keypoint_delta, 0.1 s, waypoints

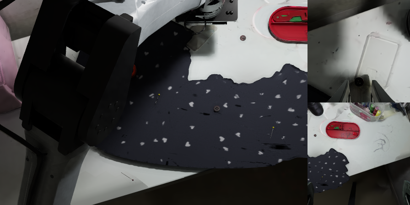R 282 397 272, 0 88 47, 100 0 0, 98. L 29 682 456, 0 92 39, 100 2 -3, 25. Camera 708, -9 92 38, 100 9 0

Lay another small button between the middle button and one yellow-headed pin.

R500500500495500500504500500 L498508501506500501497500501
